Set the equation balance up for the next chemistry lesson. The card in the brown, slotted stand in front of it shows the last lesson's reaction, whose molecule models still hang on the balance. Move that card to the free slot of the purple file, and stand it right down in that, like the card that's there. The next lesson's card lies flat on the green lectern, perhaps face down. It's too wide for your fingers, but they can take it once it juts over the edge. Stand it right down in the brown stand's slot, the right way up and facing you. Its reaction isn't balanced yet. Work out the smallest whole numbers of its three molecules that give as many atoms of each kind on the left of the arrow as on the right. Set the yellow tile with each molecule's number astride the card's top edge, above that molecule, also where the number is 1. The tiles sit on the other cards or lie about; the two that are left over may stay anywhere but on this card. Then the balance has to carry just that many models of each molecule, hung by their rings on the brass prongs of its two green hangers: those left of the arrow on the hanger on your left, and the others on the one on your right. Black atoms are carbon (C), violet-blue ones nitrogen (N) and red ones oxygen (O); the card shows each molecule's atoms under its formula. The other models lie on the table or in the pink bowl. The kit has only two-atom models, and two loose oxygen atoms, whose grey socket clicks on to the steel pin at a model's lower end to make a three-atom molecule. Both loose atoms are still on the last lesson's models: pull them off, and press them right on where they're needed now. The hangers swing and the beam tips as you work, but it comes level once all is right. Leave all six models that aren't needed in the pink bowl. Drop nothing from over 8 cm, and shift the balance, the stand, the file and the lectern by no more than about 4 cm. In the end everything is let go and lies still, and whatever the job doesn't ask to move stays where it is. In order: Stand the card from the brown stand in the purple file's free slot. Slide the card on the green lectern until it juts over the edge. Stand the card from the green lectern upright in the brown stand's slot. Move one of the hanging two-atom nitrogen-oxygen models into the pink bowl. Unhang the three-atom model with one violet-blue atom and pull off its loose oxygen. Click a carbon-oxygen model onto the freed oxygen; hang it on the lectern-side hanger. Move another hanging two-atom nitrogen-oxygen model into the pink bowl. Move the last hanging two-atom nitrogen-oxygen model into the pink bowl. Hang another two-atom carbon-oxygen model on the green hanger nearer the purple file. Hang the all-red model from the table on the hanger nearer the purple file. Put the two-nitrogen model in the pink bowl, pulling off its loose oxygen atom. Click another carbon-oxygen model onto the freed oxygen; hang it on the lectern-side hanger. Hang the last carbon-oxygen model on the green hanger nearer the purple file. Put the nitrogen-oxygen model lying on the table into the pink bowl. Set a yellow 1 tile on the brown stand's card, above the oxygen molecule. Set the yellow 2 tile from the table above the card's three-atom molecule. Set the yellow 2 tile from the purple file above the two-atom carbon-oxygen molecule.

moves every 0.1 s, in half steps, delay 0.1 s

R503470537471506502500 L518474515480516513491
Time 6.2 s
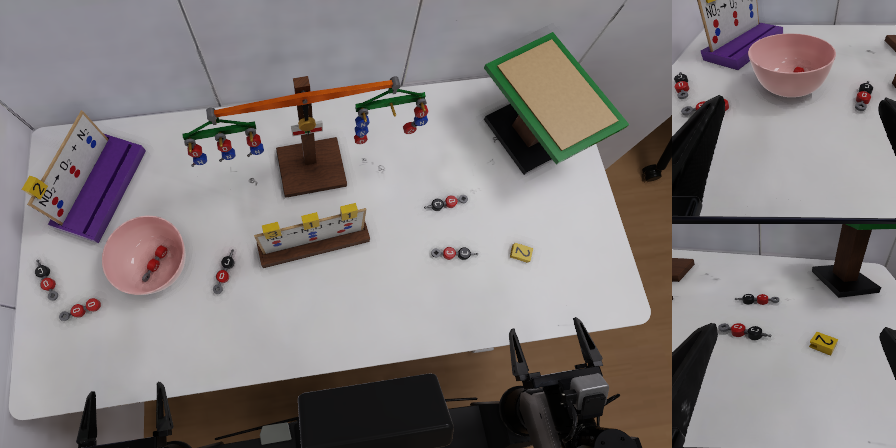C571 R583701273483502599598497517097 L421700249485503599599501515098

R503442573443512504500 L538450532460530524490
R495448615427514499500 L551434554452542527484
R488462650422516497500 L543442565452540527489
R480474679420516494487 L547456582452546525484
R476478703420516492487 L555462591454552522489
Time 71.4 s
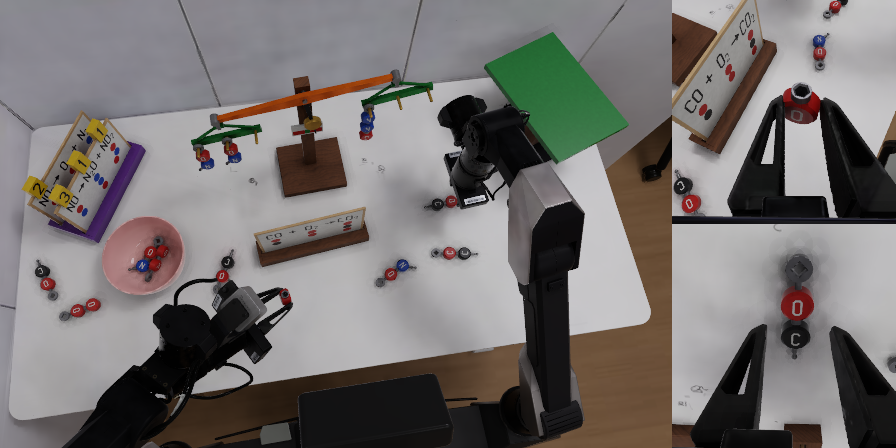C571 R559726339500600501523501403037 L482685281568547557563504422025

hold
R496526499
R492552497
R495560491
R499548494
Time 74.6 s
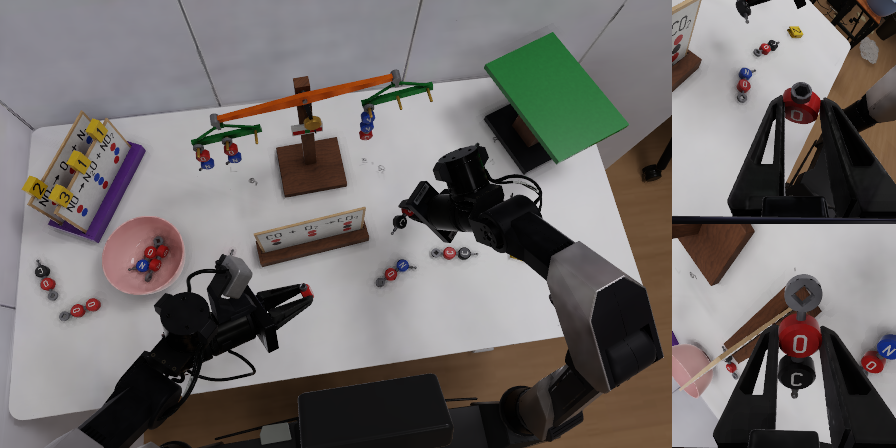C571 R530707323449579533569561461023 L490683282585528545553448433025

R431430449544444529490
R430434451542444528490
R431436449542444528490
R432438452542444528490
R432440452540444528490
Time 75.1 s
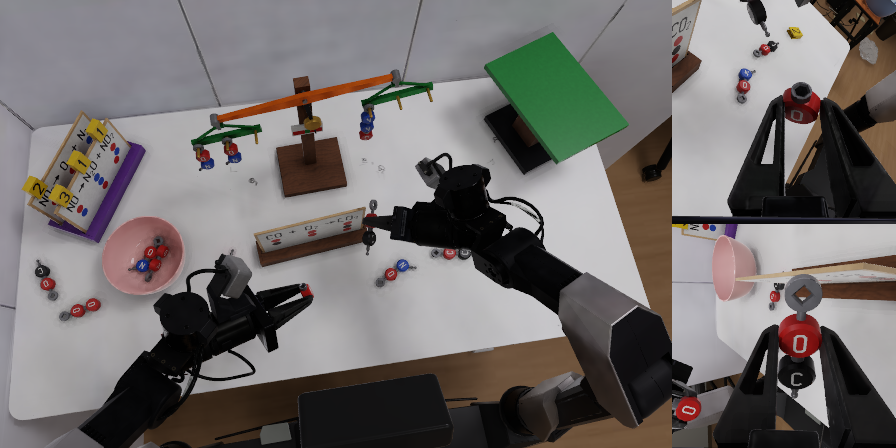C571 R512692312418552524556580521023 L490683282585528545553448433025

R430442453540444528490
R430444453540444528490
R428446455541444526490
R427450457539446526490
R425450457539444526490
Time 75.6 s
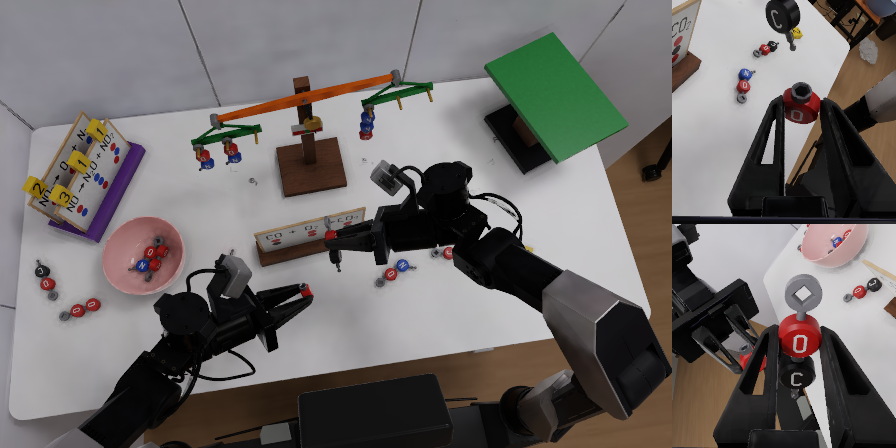C571 R496676300404526492514572568023 L490683282585528545553448433025

R425452457539444526490
R425454457539444526490
R451478475522466515490
R477500495504490503490
R494510501
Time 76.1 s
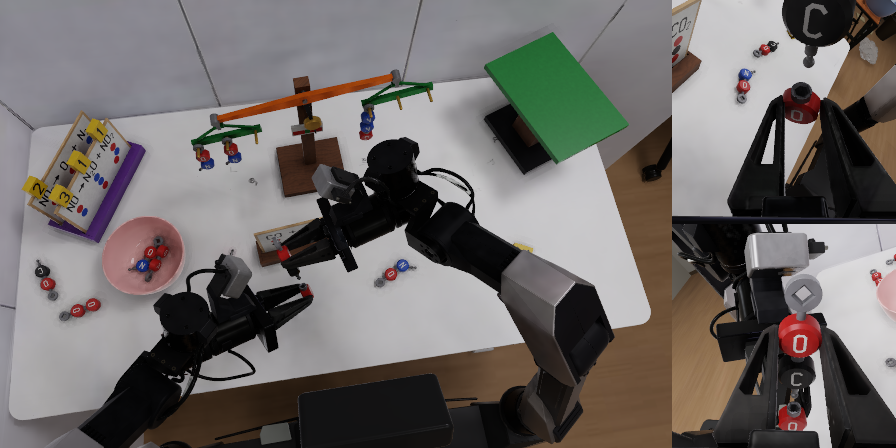C571 R482665290409514461472548583023 L490683282585528545553448433025

hold
hold
R502496502
R502496500
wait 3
L495496503499500504490
L491490507
L493490505
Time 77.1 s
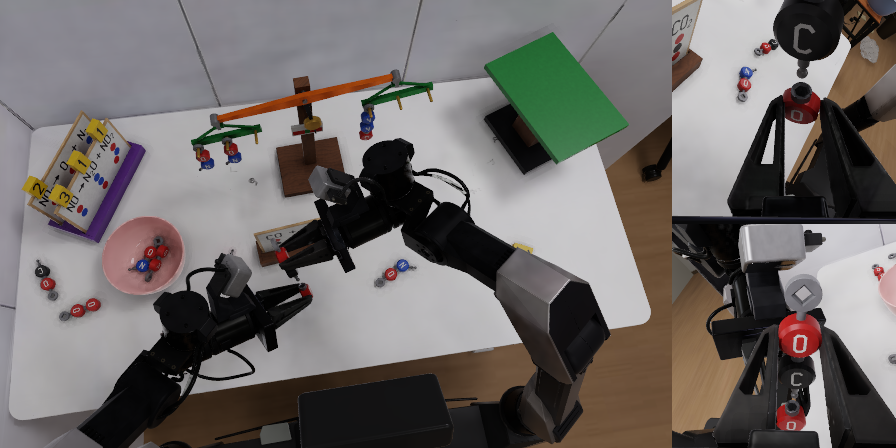C571 R481666290409515460472549582023 L490683283585529544553448433025

L496494501
hold
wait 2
L498494502
L497490504
L497488506
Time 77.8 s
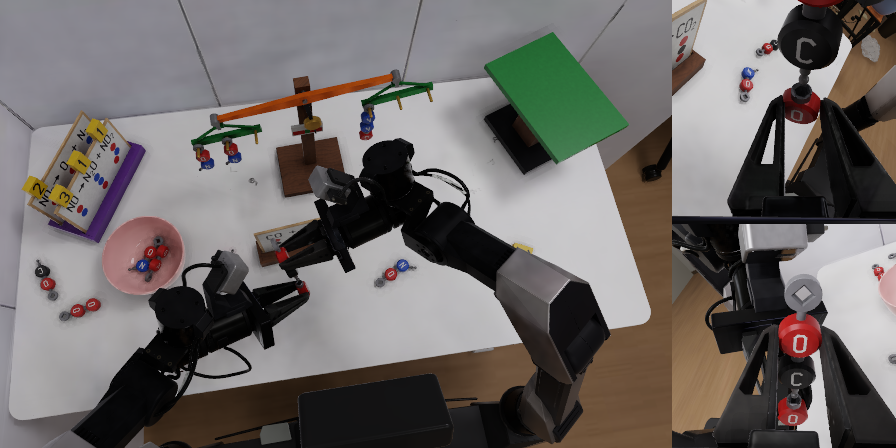C571 R481666290409515460472549582023 L489681283584530544553448433025

L497488506
L495488505
L497488506
L495486507
L495482509
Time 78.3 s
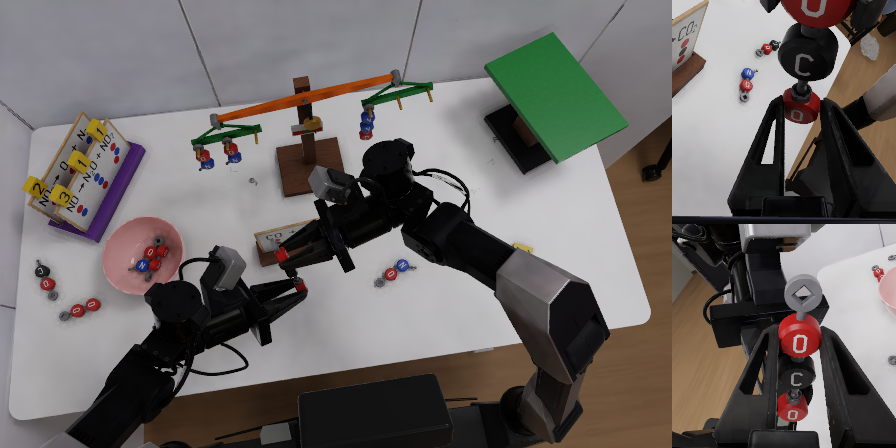C571 R481665290409515460472549583023 L488680284585531543553447434025

L495482509
L492480511
L493484509
L495482509
L492478511506498501490
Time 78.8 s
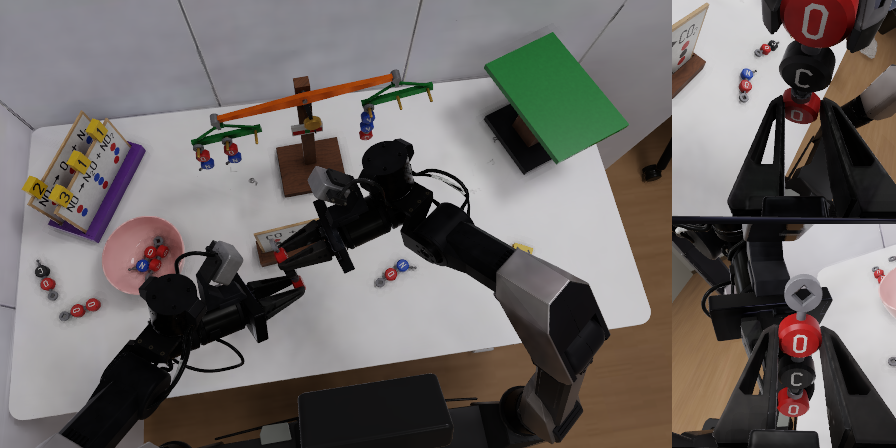C571 R481665290409515460471548583023 L488678284585532542553447434025

L492474513506496501490
L492474515506496499490
R502504500 L489474517507494497490
R502506500 L489474517507496497490
L490476515504496499490
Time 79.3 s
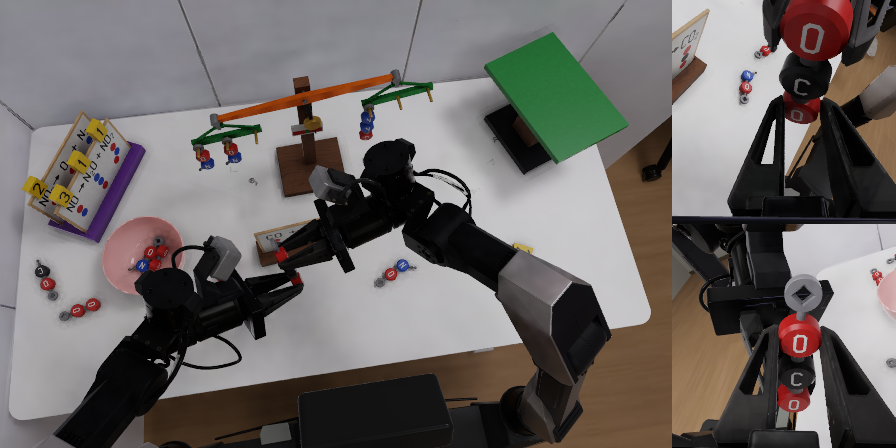C571 R481664290409514461472547583023 L487676285585532541552447433025

R502504500 L487472516506494499490
R502506500 L487468518508494497490
R502506498 L487468518508494497490
R502510498 L485466520508492497490
R502510498 L484462524510492497490
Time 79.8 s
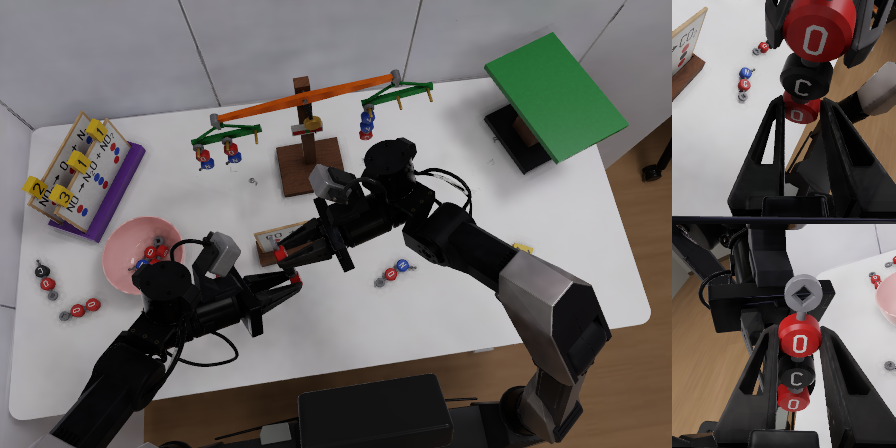C571 R481663290409514461472546584023 L487675285586534539552447433025

R502512498494498497490 L484462524510492497490
R503512496495496495490 L484458524511492496490
R503516494495496495490 L482456526513490496490
R503518494495496495490 L482456526513490496490
R503522494493496495490 L484460526513490496490
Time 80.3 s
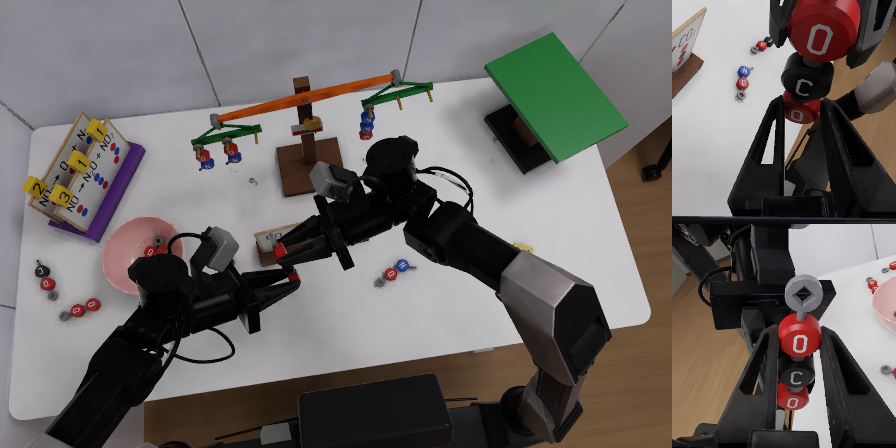C571 R481662291408513462471545585023 L486674286586535538551446434025

R503522494491496493490 L484462524515490496490
R503524492491496493490 L484462524515490496490
R503524492491496493490 L485462522515490496490
R503524492491496493490 L484462524515488496490
R503524492491496493490 L484462524515488496490
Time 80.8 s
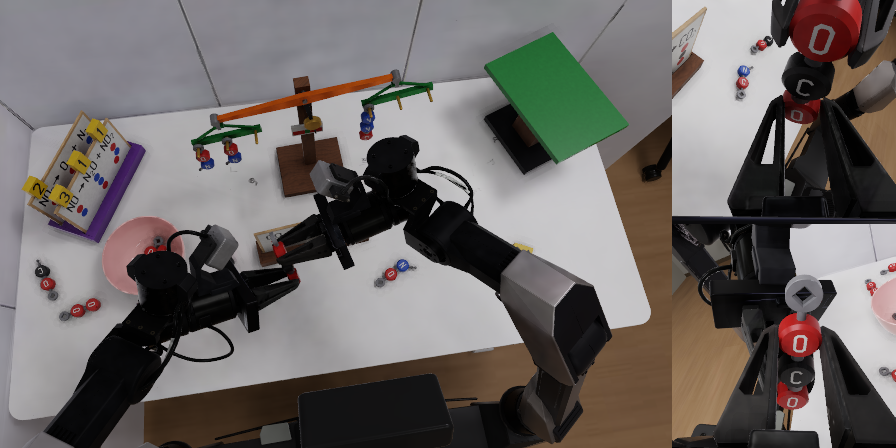C571 R481662291408513462471544585023 L486673286586535537551445434025

R503524492491496493490 L485462522515488496490
R503524492491496493490 L484462524515488496490
R503524492491496493490 L489474517513490496490
R503524492491496493490 L495486509510492497490
R503522492491496493490 L499494506508494499490
R503520492493496493490 L499496504506496499490
R501516494495498495490 L502498502
R501512496 L499494504504496499490
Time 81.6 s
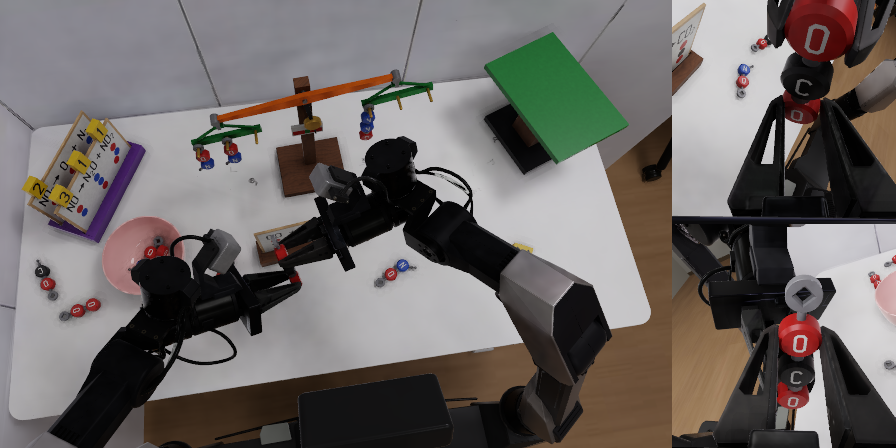C571 R481664291409514461472547584023 L487675285586535538551446434025

R500508498 L500496502
R500506498 L502498500502500498490
R498506498 L504502499
R498504498 L505506497500500500490
L505508497
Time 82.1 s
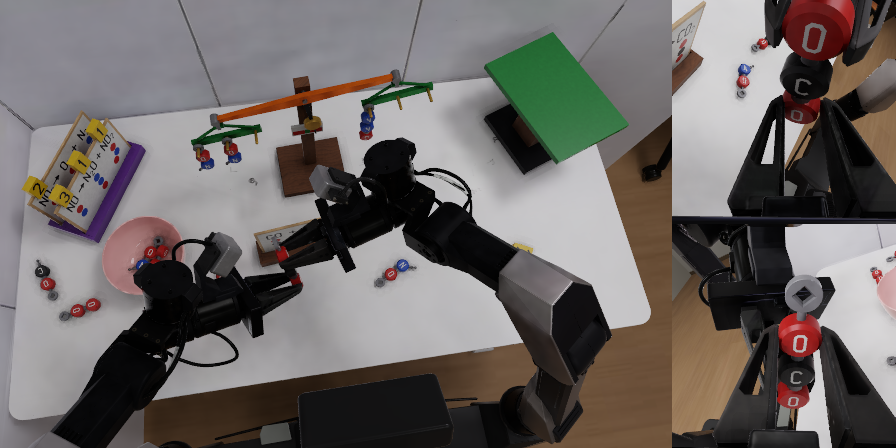C571 R481665290409515461472548583023 L487676285586534538551446433025

L504504499
hold
hold
hold
L502500500498500500515
